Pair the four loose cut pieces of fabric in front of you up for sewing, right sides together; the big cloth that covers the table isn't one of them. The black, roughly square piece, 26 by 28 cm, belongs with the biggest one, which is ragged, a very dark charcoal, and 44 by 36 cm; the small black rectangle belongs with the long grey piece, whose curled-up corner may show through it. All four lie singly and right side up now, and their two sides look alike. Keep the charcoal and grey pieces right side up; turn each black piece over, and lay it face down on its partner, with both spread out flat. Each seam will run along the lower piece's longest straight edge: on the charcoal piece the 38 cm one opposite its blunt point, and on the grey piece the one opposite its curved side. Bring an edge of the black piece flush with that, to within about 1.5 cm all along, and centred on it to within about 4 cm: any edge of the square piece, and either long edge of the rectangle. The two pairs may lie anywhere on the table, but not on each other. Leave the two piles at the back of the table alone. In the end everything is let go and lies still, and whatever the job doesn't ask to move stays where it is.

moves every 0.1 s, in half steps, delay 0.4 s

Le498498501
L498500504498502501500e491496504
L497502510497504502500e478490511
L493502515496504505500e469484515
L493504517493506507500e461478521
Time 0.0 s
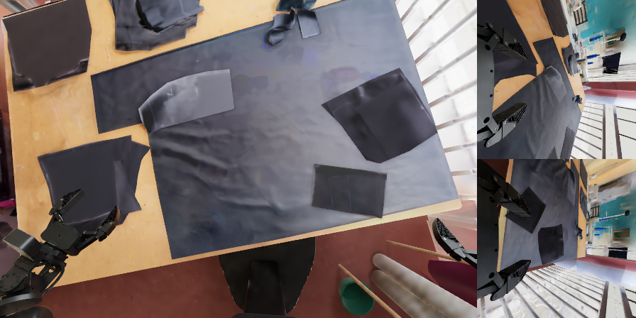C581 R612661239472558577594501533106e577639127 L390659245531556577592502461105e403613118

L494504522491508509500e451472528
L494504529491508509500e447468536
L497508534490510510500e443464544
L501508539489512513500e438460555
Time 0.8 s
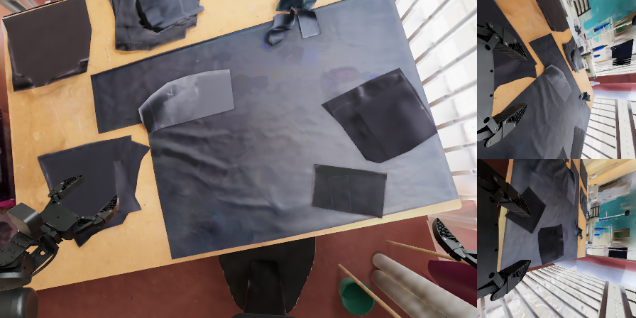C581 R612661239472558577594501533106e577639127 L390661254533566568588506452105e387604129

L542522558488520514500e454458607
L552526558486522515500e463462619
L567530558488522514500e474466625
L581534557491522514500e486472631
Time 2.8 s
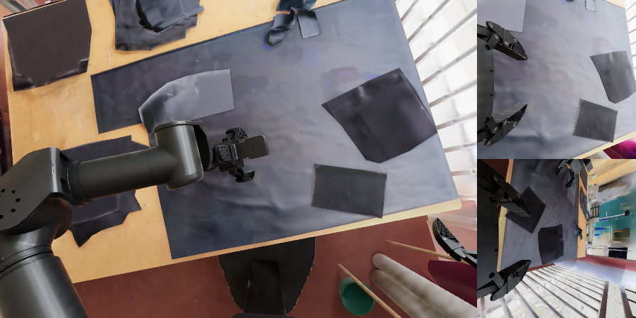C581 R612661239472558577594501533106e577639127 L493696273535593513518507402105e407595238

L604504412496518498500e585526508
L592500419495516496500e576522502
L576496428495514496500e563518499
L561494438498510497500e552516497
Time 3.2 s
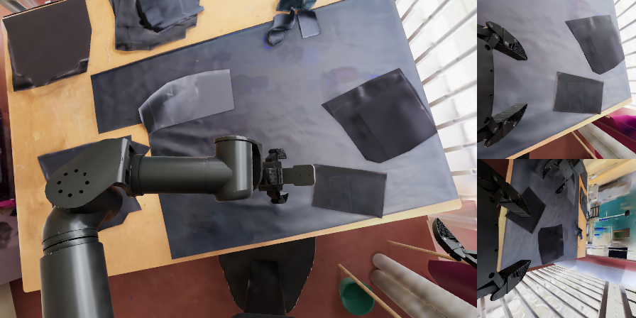C581 R612661239472558577594501533106e577639127 L521699255538593504501504400105e427602245

L548496450499508498500e544512495
L535498463499506498500e532508496
L520498480e518504497
L507498493e506502498
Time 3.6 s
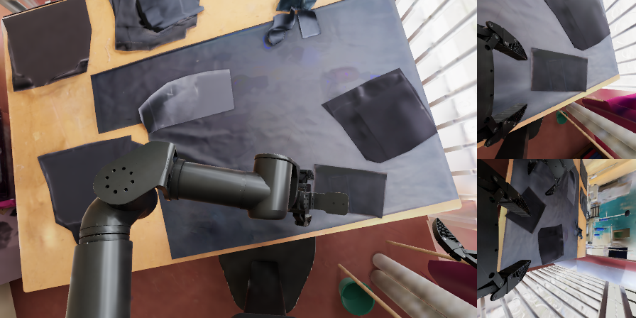C581 R612661239472558577594501533106e577639127 L538699239540592497490501400105e441606246

hold
hold
hold
hold
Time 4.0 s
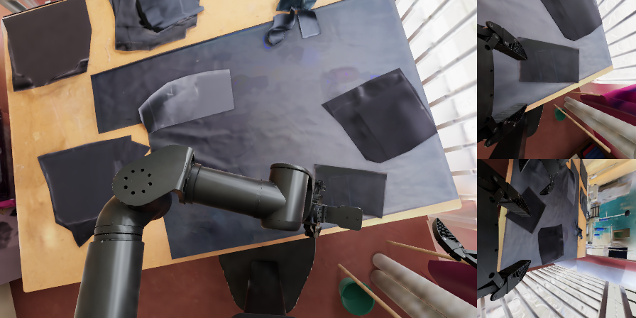C581 R612661239472558577594501533106e577639127 L544698232540591495487500401105e447608245

R500502503499498498500e507498500
R494506509497490492500e525488497
R489516515494478485500e548476495
R480528520490468480500e569464497
R471540521488458477500e586452502
R457554516485450476500e596440507
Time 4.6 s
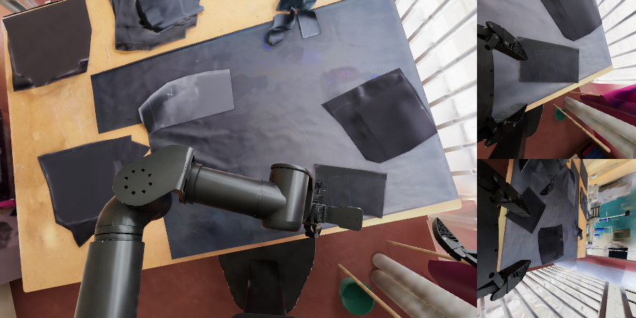C581 R611661240471559576593499536106e580637127 L544698232540591495487500401105e447608245

R449568505482446476500e599432517
R440580489481444477500e596426527
R437588471479442481500e591424537
R438590451477442485500e584426548
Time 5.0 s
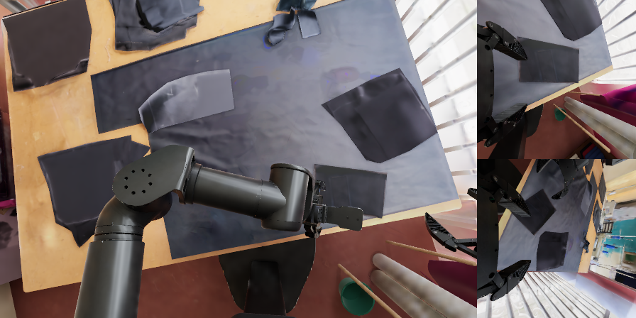C581 R606668245462569562578488561106e595629128 L544698232540591495487500401105e447608245

R444586440479446488500e572432552
R452578431480452492500e558442552
R465566431481460494500e544454550
R476550443484470495500e532466541
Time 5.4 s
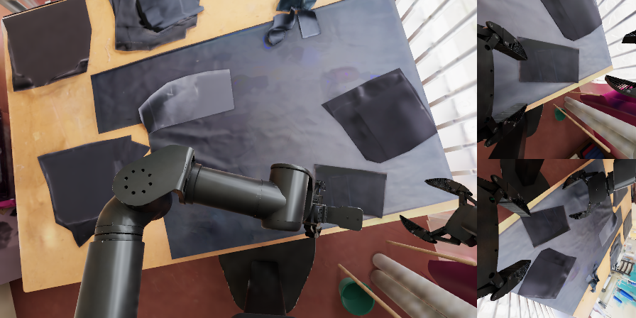C581 R593683241453581534545488589106e613615135 L544698232540591495487500401105e447608245

R487530462490482497500e519480526
R495514484494492499500e507492510
R500506493
hold
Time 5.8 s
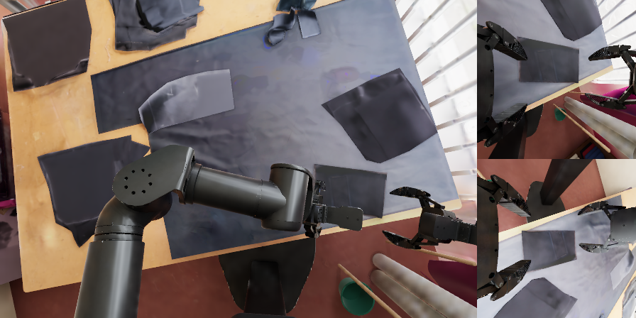C581 R586695230450586513519497598106e622606143 L544698232540591495487500401105e447608245

hold
hold
R501502502502500499460 L500504500498502501460
R501506502503500500460 L500508500498502501460
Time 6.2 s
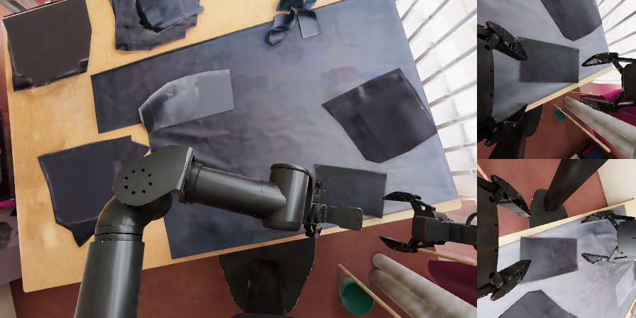C581 R585698227450587506514500599106e624604146 L544698232540591495487500401105e447608245

R500508500503500500460 L501508502500502500460
R502506499500502500460 L500506500500500500460
R500506500500500500467 L500506500500500500466e497518492
R500508500500500500477 L500508500500500500476e497520492
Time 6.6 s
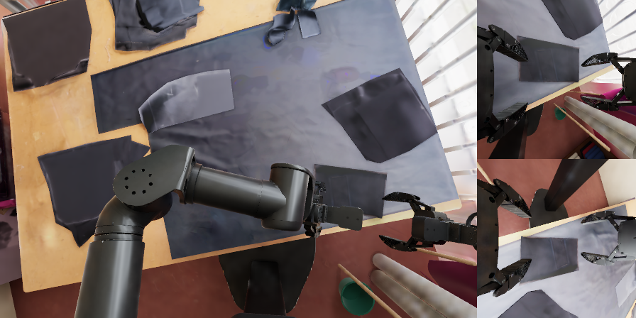C581 R585698227450587507513499599085e624604146 L544699232540591494486500401087e447608245

R501506502500500500488 L500506497499500498487
R501506502 L500506500
R501508502 L500508500
R503506500 L499506498
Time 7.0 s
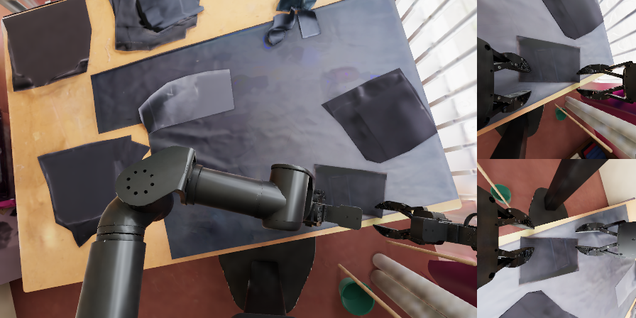C581 R585699227450587507514499599044e624604146 L544700232540591494486500401045e447609245

R501502502
hold
hold
hold
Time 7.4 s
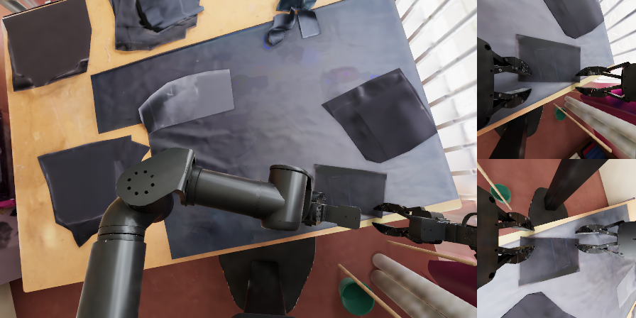C581 R585701227450587507514500599036e624604147 L544701232540591494486500401036e447611244

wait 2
R502502499 L501504502
R502506499 L503506500
R503508498 L502508499
R502508499 L502506496
R503508500 L502508496
R503508500 L503508498e501518492
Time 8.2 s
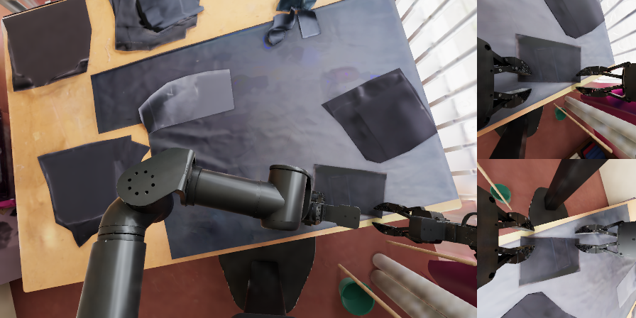C581 R585701227450587507514499599036e624604147 L544702232540591494486500401036e447611244

R500500500 L500500500
R500500500 L500500500
hold
hold
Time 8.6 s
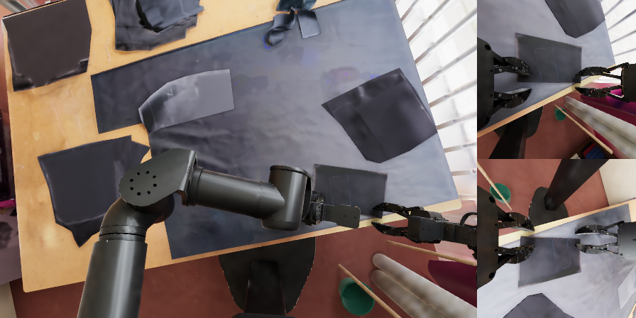C581 R585702227450586507513499599036e625605148 L545703233541591494485500401036e447612244

R500504497 L499504498
R500506497 L499506498
R500504497 L499504498
R500504497 L499504498
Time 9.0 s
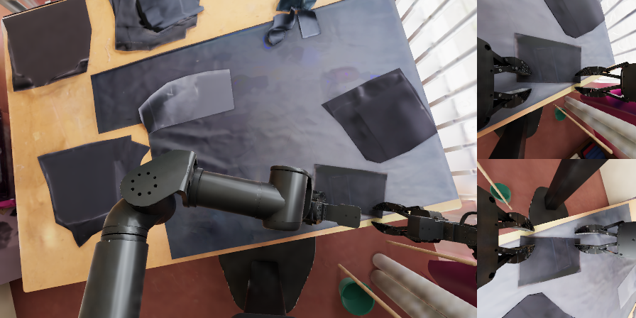C581 R585702227451587508513499599036e625605148 L545703233541591494486500401036e447613243

R500504497 L499504498
R500504497 L499504498
R500504497 L499504498
R500504497 L499504498
R500504497 L499504498
R502504496 L499504498
R502504496 L499504498
R500502497500500500464 L499502498500500500464
R500500497500500500464 L499502498500500500464
R501502494498500501474 L496504495500502500474
R504504495500500500492 L495504496501502502492
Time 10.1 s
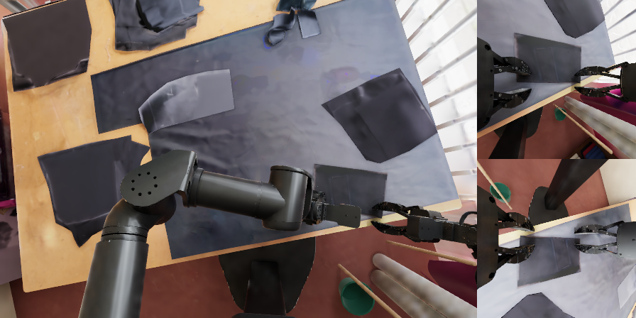C581 R585702227450587508513499599036e625605148 L545703233541591494486500401036e447613243

R503504498500500500492 L496504498501500502492
R503502498499502498492 L496504498500500503492
R502502496 L496504498
R502502496 L496504498
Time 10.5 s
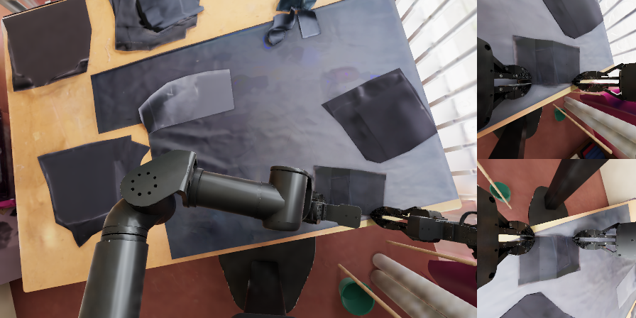C581 R584702227450586508513498599009e625605148 L546702233542591494485500401009e447613243

R500502497 L496502498
L496502498
L496504498
L496504498
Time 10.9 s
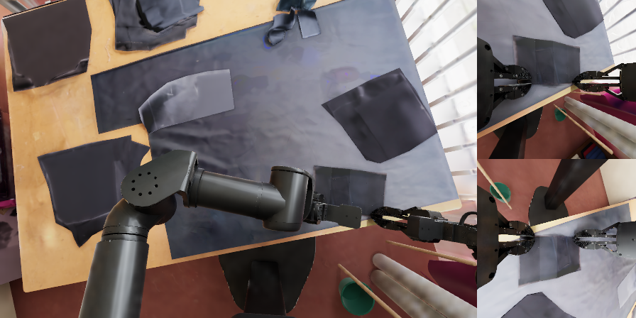C581 R585702227451587508513499599009e625605148 L546702233541591494485501401009e447613243

L496502498
L496502498
R470478517496500501492 L465480516498498501492
R440454536 L433458534
R422438552498496501492 L420444550498498501492
R423436554 L422442546
R424436555 L424440548500498500492
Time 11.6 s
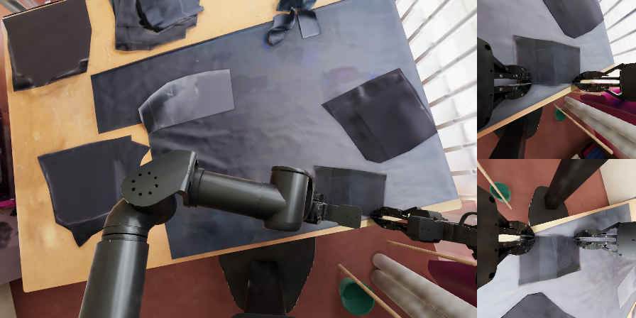C581 R583702227451587506515501599009e625604150 L543701233541591493486499401009e444611244

R424436555503494500492 L424440548
R424436552502494499492 L425440550500498500492
R435444547 L426440548
R459460532 L458462531
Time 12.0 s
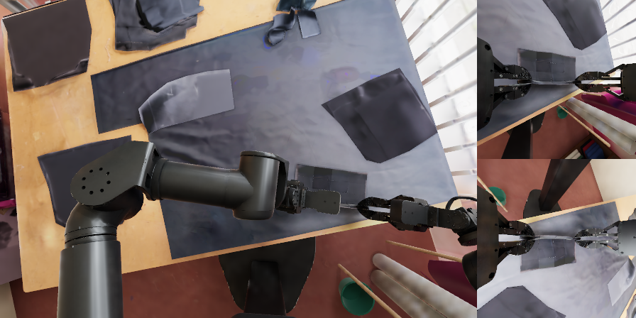C581 R569692235450586504514504599009e628602159 L529692241540591492487497401009e431603245

R455454540502496499492e482566533 L456464532501498502492
R436442551 L437452536
R417430563504498502492 L421442555
R420428560 L422442549501498502492
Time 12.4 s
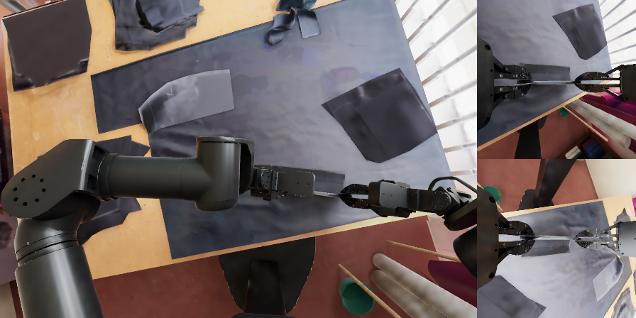C581 R555681244450586503512504599009e630598176 L515681249541591492488496401009e416593244

R421430558504498502492 L422444549500496500492
R422432556501496502492 L423444551
R453456537 L454466531
R484480519 L485488513
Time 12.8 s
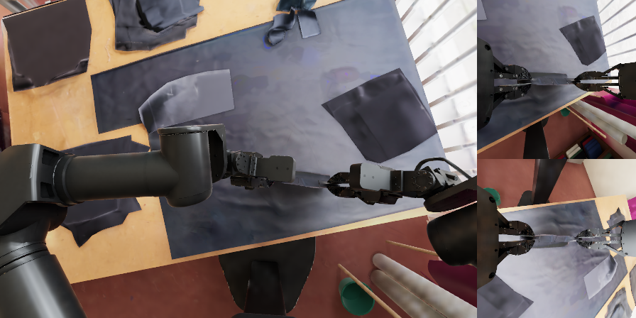C581 R543672251450587500511506599009e624612187 L503671256540591490488495401009e407585240

R501496504
R501496502
R501496502
R501496502
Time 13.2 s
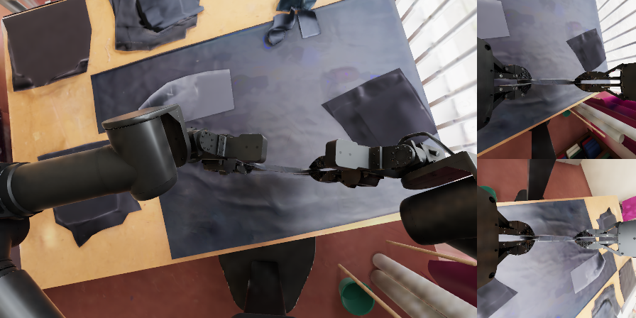C581 R531662259450586499510506599009e616617203 L491662264540591491490495401009e398579234

R501496502
hold
hold
hold
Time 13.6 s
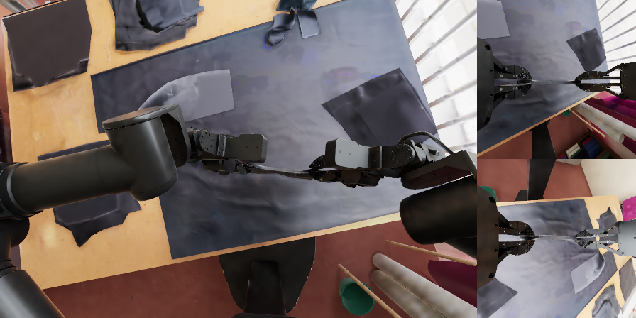C581 R531662259450586499510506599009e616617203 L491662264540591491490495401009e398579234

hold
hold
hold
R500510507503500500492 L500510507
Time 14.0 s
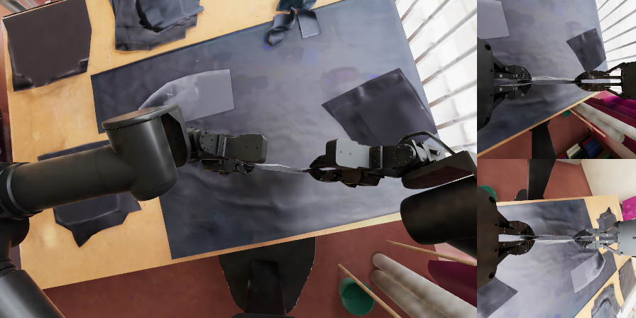C581 R531662260450586500510506599009e616617203 L491662264540591491490495401009e398579234

R502518516 L502518516
R503526518 L503524518501500502492
R501528519502502499492 L503526518503498500492
R499522513 L501520514
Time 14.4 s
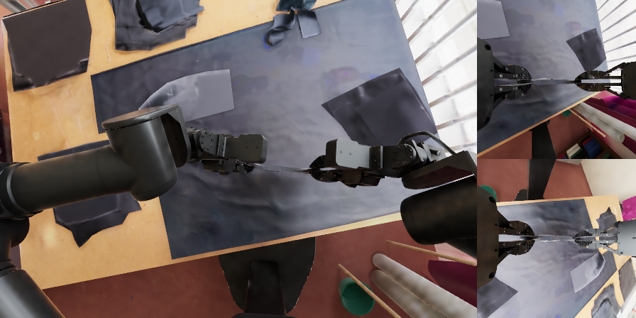C581 R531662260449586501509505599009e616617203 L491663264540591492489496401009e398579234

R499516516503500500492 L501514519502500499492
R500512524 L503510528503500500492
R502512526 L503510528503498500492
R501510529503500500492 L503508528
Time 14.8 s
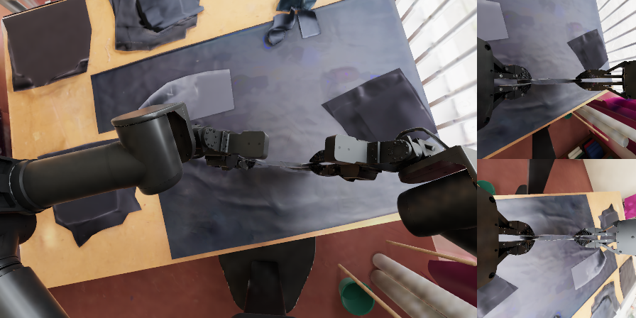C581 R532666264450587502510503599009e615618203 L492667268540591493490497401009e400581236

R500508524 L502508523502500499492
R499510523502500499492 L502508523504500499492
R499510523503500498492 L502510523
R499510523 L502510523
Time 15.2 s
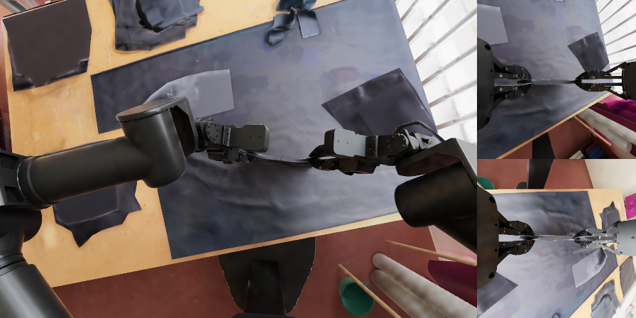C581 R532668269450586504510501600009e614619204 L492669273540591495490499401009e401582237

R500510520503500500492 L501510522
R500510520 L501510519502500499492
R500510517 L502508516
R498508511 L501506512
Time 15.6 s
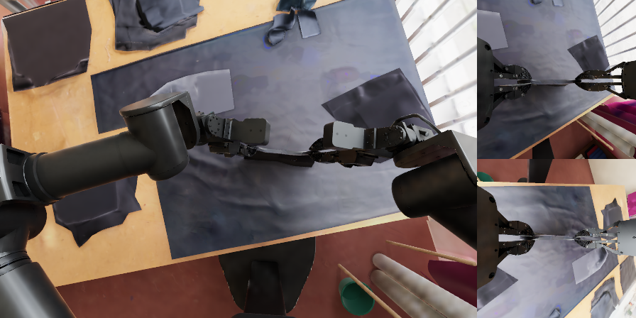C581 R533669273450587505510500600009e613619206 L493670277540591497489501401009e402582238

R500506510503500500492 L501506512503498500492
R498508511 L501508512
R500510510 L501510509
R499510508 L501508509
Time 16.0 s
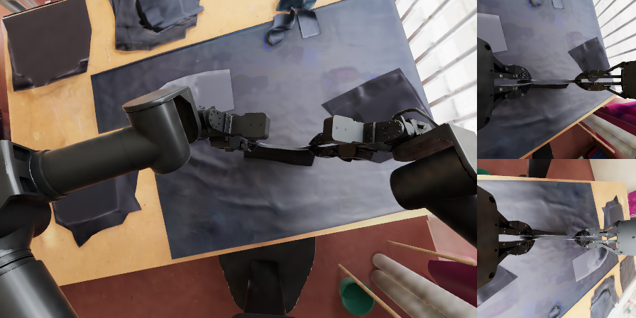C581 R533671277450587506510498599009e612620207 L493671280541591497489502401009e404583238

R499508508 L501508509
R497508507502500499492 L501506509
R497508507 L500506507
R497506507 L500506507502500499492
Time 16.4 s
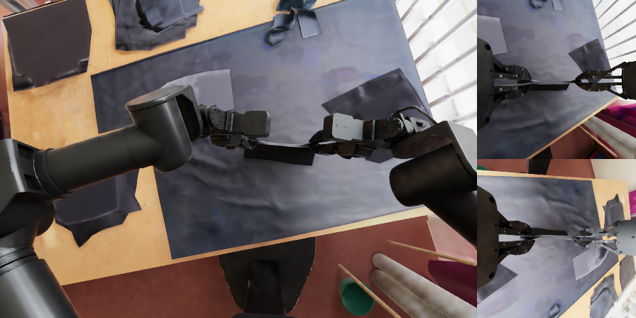C581 R533672279450586507510497599009e612620207 L493673283541591499490503401009e405584239

R499506508 L500506507
R497506507 L500506507
R497506507503500500492 L500506510
R497506507 L500506507
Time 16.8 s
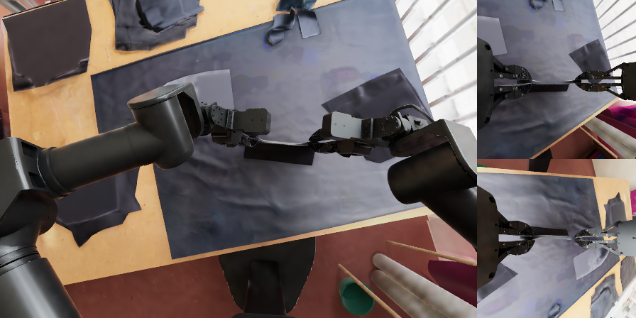C581 R534673280451587508510497599009e611620208 L494674284541591499490504401009e405584239

R499508506 L500506507
R499510506 L502506506503500500492
R499510506 L500506507
R498506504 L501504504
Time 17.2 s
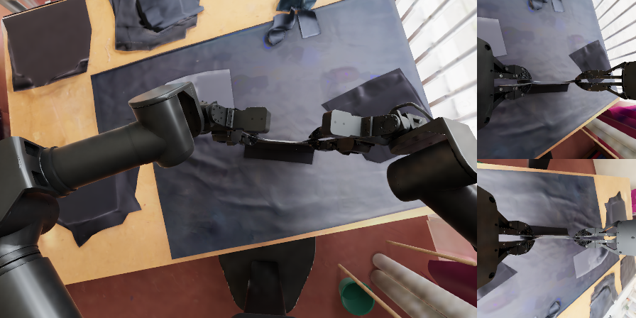C581 R534673282450586509510495599009e611621208 L493675286541591500490504401009e406585240

R498504501 L501504502
hold
hold
hold
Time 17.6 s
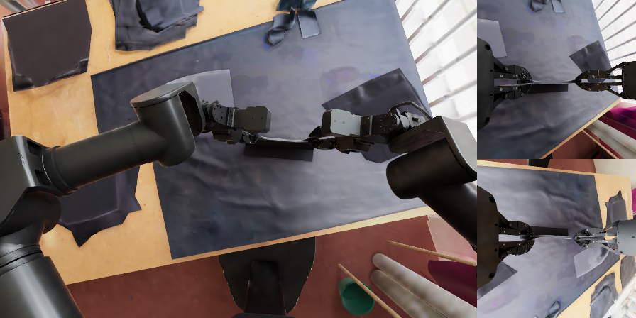C581 R534675283450586509510495599009e611621208 L494675287541591501489505401009e406585240

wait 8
R500478500500500500528
R500456500500500500528
R513442481503500500523
R528442457503500500509
R539446437
